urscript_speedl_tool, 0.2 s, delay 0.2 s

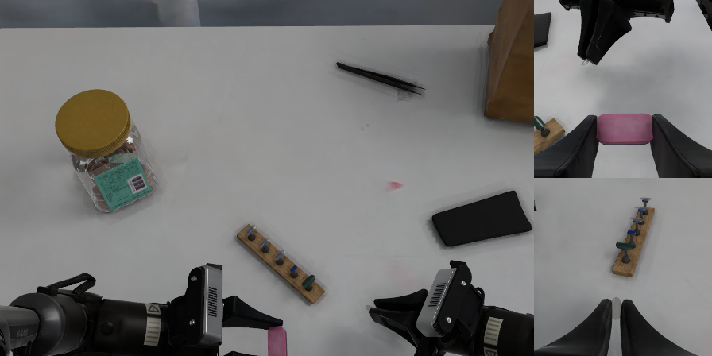R 95 822 268, -80 47 36, 46 10 88, 6. L -39 790 223, 88 47 3, 2 3 -100, 36. Camera 881, -5 87 48, 100 5 0

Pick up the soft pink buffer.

speedl(in_tool([0.045, -0.078, 0.081, 0.53, -0.03, -0.47]), a=5) # right
rq_move(245) # right
speedl(in_tool([0.000, 0.000, 0.000, 0.00, 0.00, 0.00]), a=5) # left
rq_move(170) # left
